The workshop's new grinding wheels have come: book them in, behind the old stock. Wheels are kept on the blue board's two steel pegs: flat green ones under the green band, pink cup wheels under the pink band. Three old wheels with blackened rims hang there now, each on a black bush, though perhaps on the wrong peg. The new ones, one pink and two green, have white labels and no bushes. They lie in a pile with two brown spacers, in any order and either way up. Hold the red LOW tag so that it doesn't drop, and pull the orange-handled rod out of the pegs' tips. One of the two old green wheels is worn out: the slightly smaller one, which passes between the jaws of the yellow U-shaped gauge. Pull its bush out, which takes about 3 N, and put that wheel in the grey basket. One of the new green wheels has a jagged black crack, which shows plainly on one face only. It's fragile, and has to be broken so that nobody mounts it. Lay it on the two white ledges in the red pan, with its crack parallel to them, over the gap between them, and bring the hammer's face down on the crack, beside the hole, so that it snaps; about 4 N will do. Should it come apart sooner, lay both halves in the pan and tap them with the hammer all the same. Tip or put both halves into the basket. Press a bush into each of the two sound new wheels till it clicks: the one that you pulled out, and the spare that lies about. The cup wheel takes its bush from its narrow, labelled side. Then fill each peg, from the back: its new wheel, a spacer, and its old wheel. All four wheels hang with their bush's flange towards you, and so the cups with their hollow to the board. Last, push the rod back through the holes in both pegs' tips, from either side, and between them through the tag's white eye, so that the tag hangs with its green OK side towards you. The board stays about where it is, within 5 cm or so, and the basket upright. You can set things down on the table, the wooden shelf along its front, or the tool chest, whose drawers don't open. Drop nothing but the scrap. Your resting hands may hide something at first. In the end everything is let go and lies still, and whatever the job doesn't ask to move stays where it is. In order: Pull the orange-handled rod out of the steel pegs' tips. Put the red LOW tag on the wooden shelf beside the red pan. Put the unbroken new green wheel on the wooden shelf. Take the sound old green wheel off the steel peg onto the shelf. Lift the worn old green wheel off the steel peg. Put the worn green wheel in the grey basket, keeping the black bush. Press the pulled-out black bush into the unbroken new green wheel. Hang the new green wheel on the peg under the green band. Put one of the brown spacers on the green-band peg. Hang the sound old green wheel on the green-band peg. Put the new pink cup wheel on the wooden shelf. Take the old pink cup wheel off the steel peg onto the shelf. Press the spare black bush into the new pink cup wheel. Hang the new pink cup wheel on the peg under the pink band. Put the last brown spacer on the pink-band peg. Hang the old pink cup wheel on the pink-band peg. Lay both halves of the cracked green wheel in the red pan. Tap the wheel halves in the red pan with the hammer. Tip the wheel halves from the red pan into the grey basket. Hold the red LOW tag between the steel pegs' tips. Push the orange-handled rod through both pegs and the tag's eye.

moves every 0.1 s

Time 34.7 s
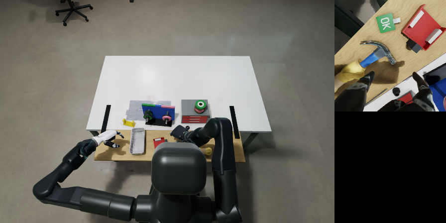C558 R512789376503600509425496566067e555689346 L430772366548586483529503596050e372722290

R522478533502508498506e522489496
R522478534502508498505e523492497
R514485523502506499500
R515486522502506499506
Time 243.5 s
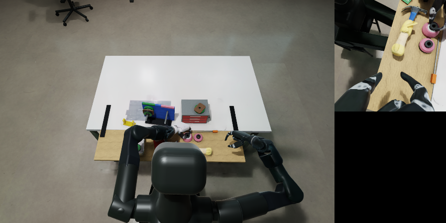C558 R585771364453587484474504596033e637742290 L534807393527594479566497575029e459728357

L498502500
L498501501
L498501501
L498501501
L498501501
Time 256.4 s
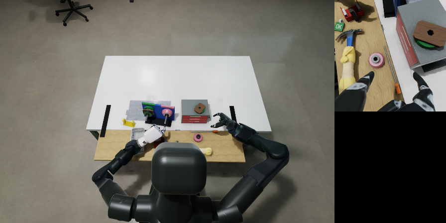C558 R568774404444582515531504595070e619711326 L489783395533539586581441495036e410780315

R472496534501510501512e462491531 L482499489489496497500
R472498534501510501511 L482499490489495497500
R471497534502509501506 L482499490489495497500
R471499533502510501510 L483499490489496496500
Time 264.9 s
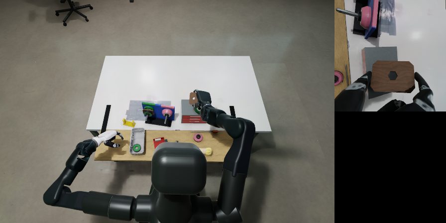C558 R538747426471586542507458590074e575683341 L430772366548586484528502596037e374742288

R502499496507489487490
R503504496506489486490e507503500
R503506496506489486490e510505501
R505508496505490487490
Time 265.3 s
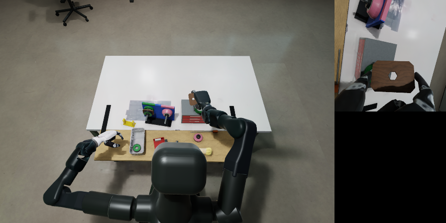C558 R537748424482587547479450584074e577683341 L430772366548586484528502596037e374742288

R508512496505490486490
R506510496506489486490
R504509496506489486490e509507501
R503509496505489486490e512508501
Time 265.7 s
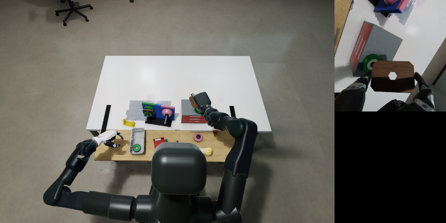C558 R539752422493585552455450574074e578684341 L430772366548586484528502596037e374742288

R506511496504490487490
R509512497505491486490
R507510497506490485490
R504509497506489486490e510507501
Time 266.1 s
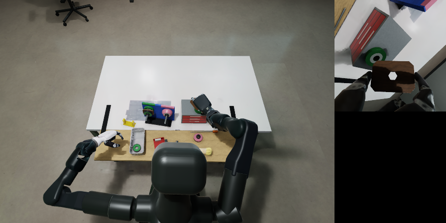C558 R543757421502582558434458562074e580686342 L430772366548586484528502596037e374742288

R503509496506489486490e514509501
R506510496505490487490
R510512497505491486490
R507509497505490485490e507505500
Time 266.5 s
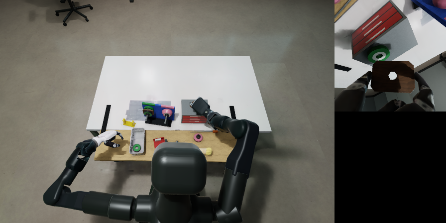C558 R544762418509576564417470547074e582688342 L430772366548586484528502596037e374742288

R504508497506489485490e509506500
R506508498506490487490
R507510497505490487490
R506510498506490486490
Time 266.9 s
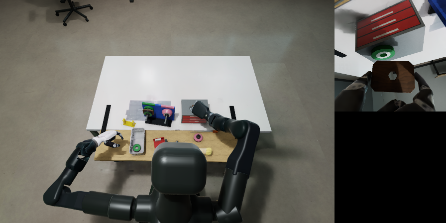C558 R547766417513569571406485532074e583690343 L430772366548586484528502596037e374742288

R495508495506491488490e505506501
R484508491505492491490e505508502
R476508487502497499490
R472510485500499501490
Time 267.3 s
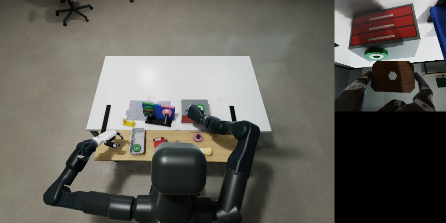C558 R538769414512563577402495520074e585695344 L430772366548586484528502596037e374742288

R472510485500500504490
R476512485499502505490e526546502
R475515484498503506490
R473518482497502505490
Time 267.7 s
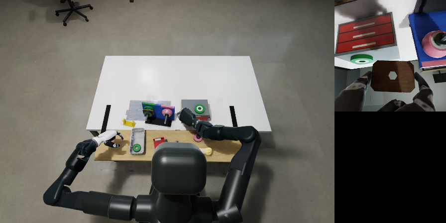C558 R527769410510561579403490520074e593708344 L430772366548586484528502596037e374742288

R481516486497501503490
R478513486498500503490
R470510485499500504490e493538503
R463511482498500505490
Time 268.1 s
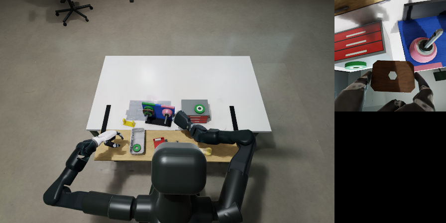C558 R517772406509561579404485522074e592721345 L430772366548586484528502596037e374742288

R474513485497500503490
R473513484498499503490e487531502
R470508486500500503490e485534501
R470511485499500504490
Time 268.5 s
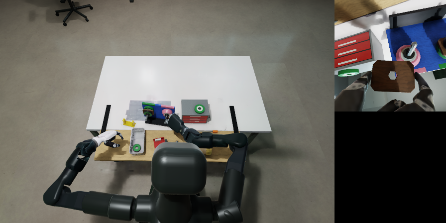C558 R508774402507561579404481522074e588732346 L430772366548586484528502596037e374742288

R472513484498499503490
R483509490
R487505495
R488504497500500501490e493524496
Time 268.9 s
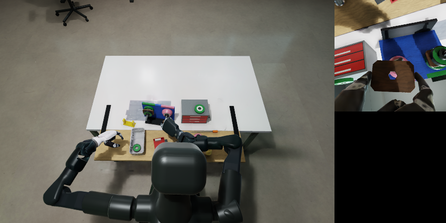C558 R500777398504561579404480521074e583739347 L430772366548586484528502596037e374742288

R488504498e493528494
R489510495497500502490
R491511495
R492506497499500501490
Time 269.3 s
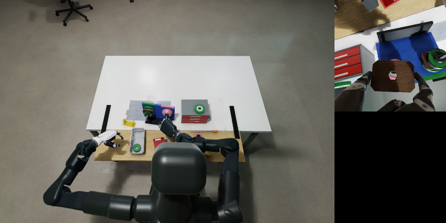C558 R497780397503562578405479521074e581746345 L430772366548586484528502596037e374742288

R494501499e496521493
R496502501e497525491
R498509502
R499511500
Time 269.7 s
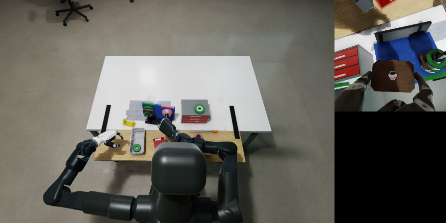C558 R496780398503562579405478521074e580752343 L430772366548586484528502596037e374742288

R499505500
Re498509496
R498498500e499508497
hold
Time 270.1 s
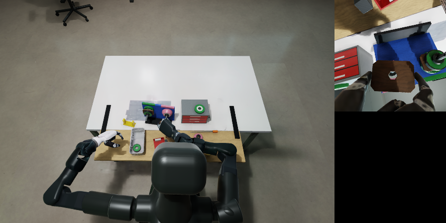C558 R496781398503562578405478521074e579755342 L430772366548586484528502596037e374742288

hold
hold
hold
hold
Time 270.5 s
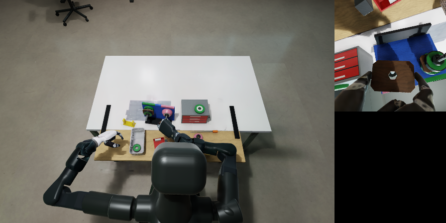C558 R495781398503562578405478521074e579755342 L430772366548586484528502596037e374742288

R500500501501500504490
R500500501501500507490
R501503500501500512490
R501503500502501515490e504540476
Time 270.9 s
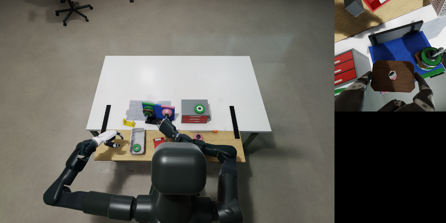C558 R494779399495559580408466519074e580760339 L430772366548586484528502596037e374742288

R503507499502501517490e502547470
R502514496499501518490
R502517495499500517490
R502510498500500518490e494537469
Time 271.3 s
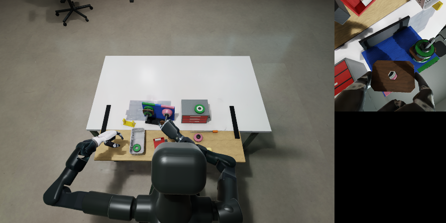C558 R494780399481553583418445517074e580773330 L430772366548586484528502596037e374742288

R503508499501501518490e489537467
R501512497500501518490
R499514495499500517490
R499510497500500517490e482526473
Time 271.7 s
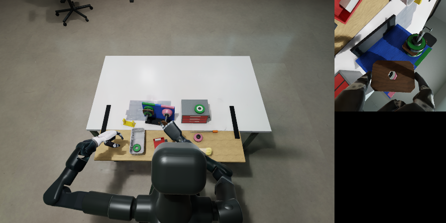C558 R494781399470545584432428514074e577783322 L430772366548586484528502596037e374742288

R500506499500501514490e481522475
R499508497499501511490
R497506496499500505490
R499503498
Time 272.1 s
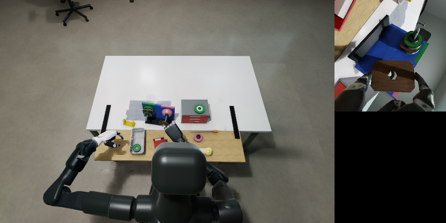C558 R494782399465540585443419514074e571789316 L430772366548586484528502596037e374742288

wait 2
R500501501
R500503503
R499504506501501500490
R499504507e488504496
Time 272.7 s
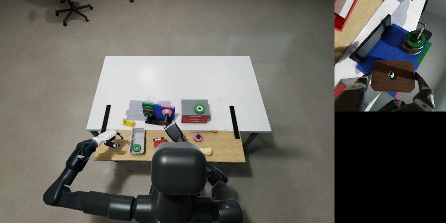C558 R495784401466540585443419515074e570789315 L430772366548586484528502596037e374742288

R498503505e488505495
R497502503
R498503503501501500490
R500502504
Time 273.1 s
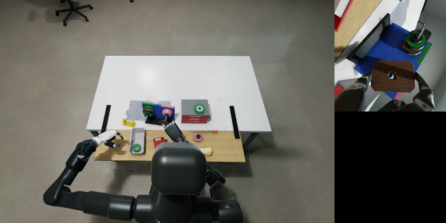C558 R494784402466539586443419514074e567790315 L430772366548586484528502596037e374742288

R500501505
R500499505500500501490
R499498505e494500500
R499497503e495501500
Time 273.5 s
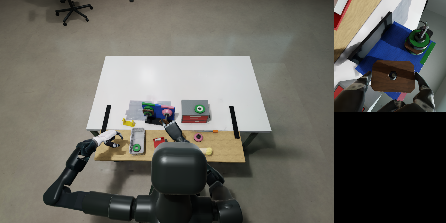C558 R494786404467540586444419516074e565790315 L430772366548586484528502596037e374742288

R500497502
hold
hold
R500499507
R502499514
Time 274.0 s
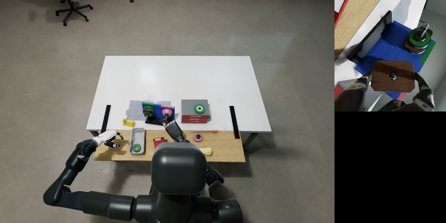C558 R495786405467539586444419516074e565789316 L430772366548586484528502596037e374742288

R502498519
R502497519
R502496516
R501496513
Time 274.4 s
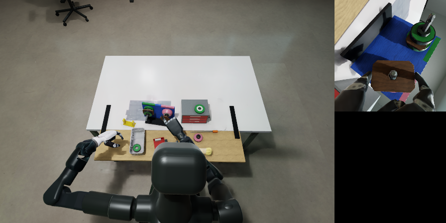C558 R495786411467539586444419516074e563786320 L430772366548586484528502596037e374742288

R501497509
R500497508
R500498508
R501497508
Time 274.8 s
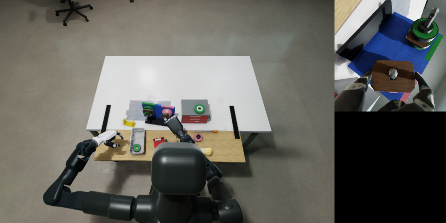C558 R496786414467539586444419516074e562784322 L430772366548586484528502596037e374742288

R501497508
R500497508
R500497505500500501522
R500497502500500501522
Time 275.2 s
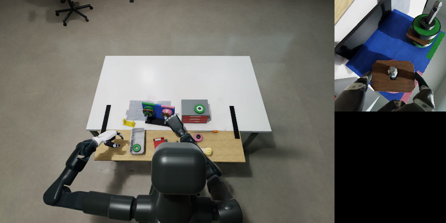C558 R497786416467539586444419516078e562783324 L430772366548586484528502596037e374742288

R499498500501499501517
R499498500501499500505
hold
hold
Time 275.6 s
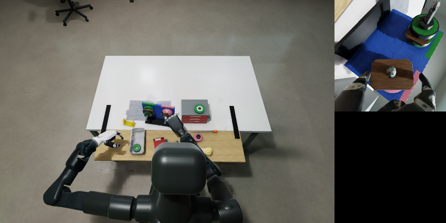C558 R496785416466538586444418515085e562783324 L430772366548586484528502596037e374742288

hold
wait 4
R499500497
R499500493
R498501483
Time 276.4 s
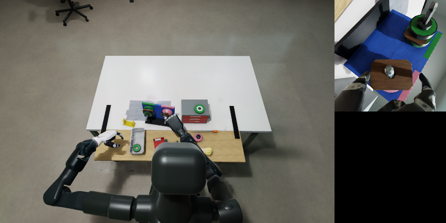C558 R496784415466539586444418515085e562784323 L430772366548586484528502596037e374742288

R497501474
R497503465499500500500
R500504462497500500500
R510510468493501498494
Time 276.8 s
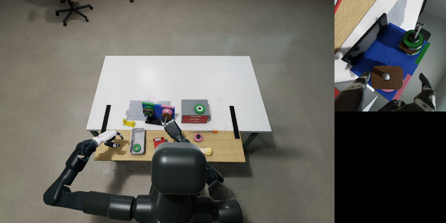C558 R492783403465541584444419516085e565789316 L430772366548586484528502596037e374742288

R521513476489502495494
R531513486486502494494
R536512493484502493495
R539511498484502492493
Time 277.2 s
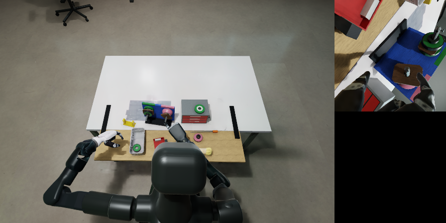C558 R502789397470561574439428534079e574791311 L430772366548586484528502596037e374742288

R539509498485502492495
R539508499485502492493
R538508499484502492495
R538507500485502491493
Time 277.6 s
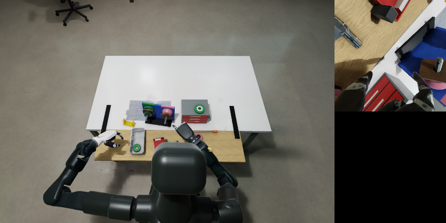C558 R516794394477580556434445552069e584787313 L430772366548586484528502596038e374742288

R538506501486502491495
R538506501485502491494
R538506501485502492500
R538505502485502492493
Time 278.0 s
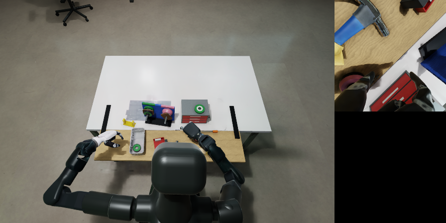C558 R526797392484591538431462561061e591782316 L430772366548586484528502596038e374742288

R538506503485502491495
R537506503486502491494
R532504503487502493495e519475514
R526502503491502494500e516477512
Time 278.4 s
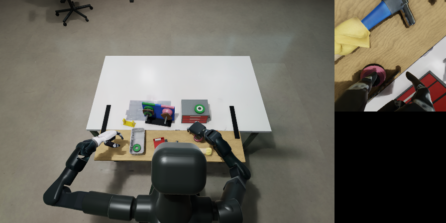C558 R539801390493599515428485568051e598774320 L430772366548586484528502596038e374742288

R523501504493502494500
R520501503493502495500
R516502502494502496500
R512502501496501497500
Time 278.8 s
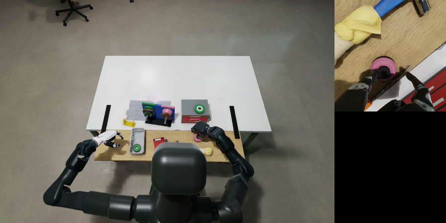C558 R546802391499600506430495571050e601769323 L430772366548586484528502596038e374742288

R510502500496500498500e508488505
R508502500497500498500e508488504
R510501503498501497500
R509500503498501498500
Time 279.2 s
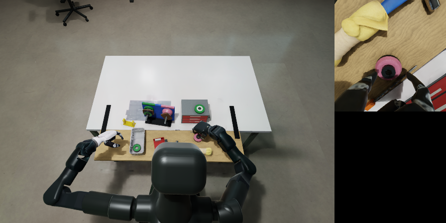C558 R548803390501600501429500570050e603766324 L430772366548586484528502596038e374742288

R509501501497501498500
R507501500497501499500
R504501500e505493502
R502501500e504494502
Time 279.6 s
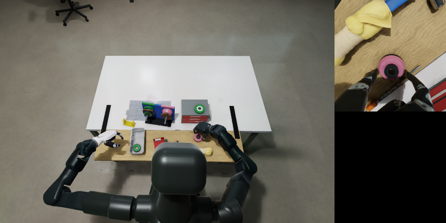C558 R550804389502600497429503570050e603764325 L430772366548586484528502596038e374742288

R503500502
R503499502
hold
hold
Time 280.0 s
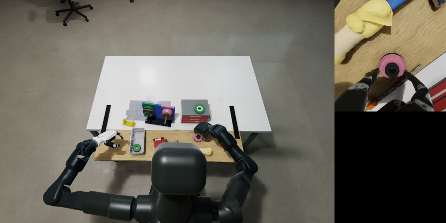C558 R550803390502600498429503570050e604763325 L430772366548586484528502596038e374742288

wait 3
R499502500
R499505501
R499509501500500499493
R499512501500500499493
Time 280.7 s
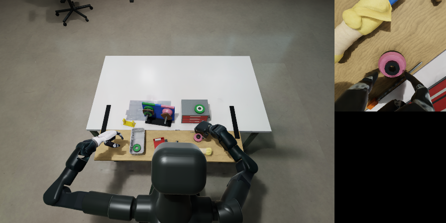C558 R551804391503600498430503571046e604763325 L430772366548586484528502596038e374742288

R499510501
R499509500e501497501
R499509499e502496501
R500508499
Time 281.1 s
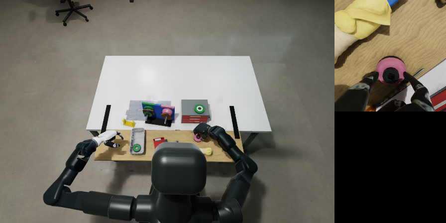C558 R550809390503600498429504571043e604764325 L430772366548586484528502596038e374742288

R500504501
R500504501
R500505500
R500505500500500499490
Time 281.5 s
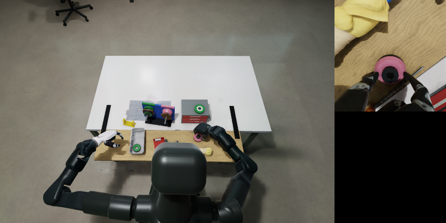C558 R550809391502600499430502571040e604763325 L430772366548586484528502596038e374742288

R501505500500500499490e502495502
R501504499500500499467e503494502
R502503498499500498470
R502503498499500499477
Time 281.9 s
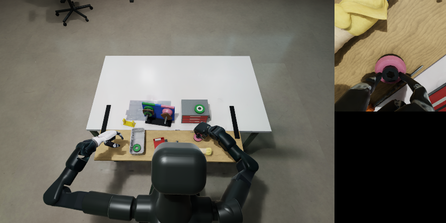C558 R550809392503600500430502571029e604762326 L430772366548586484528502596038e374742288

R501503499499500499477
R501503498499500499477
R500502499
R500502499
R501502499
R501502499
R501502499
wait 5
R501496499
R501490499
R497481499502499499490
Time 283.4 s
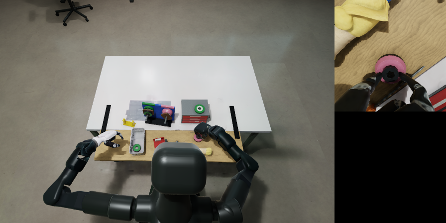C558 R551809391505600498430505572029e604761326 L430772366548586484528502596038e374742288

R492472501504497500490
R484469503510495498490
R479469505515495496490
R472473503518493495490
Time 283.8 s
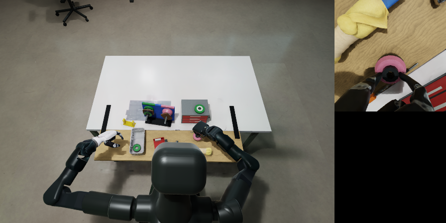C558 R548803391513599509428503570029e605760327 L430772366548586484528502596038e374742288

R468478501519492495490
R466480500519491495490
R464480499518491495490
R465479499518491494490
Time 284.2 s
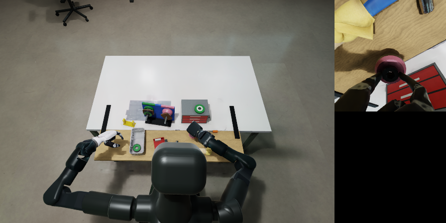C558 R539799392523591534422497563029e601762328 L430772366548586484528502596038e374742288

R465479499519491494490
R465479499518491495490
R465480498518491495490e478513503
R465480498518491495490e477515502
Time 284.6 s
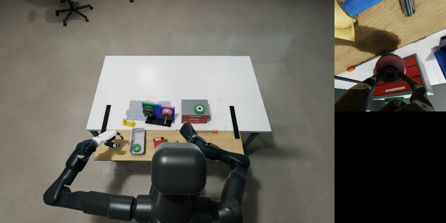C558 R530793393530576558416492554029e595764330 L430772366548586484528502596038e374742288

R464483496517491495490
R465485495516491494490
R466484496517491494490
R466482497517492494490e478509502
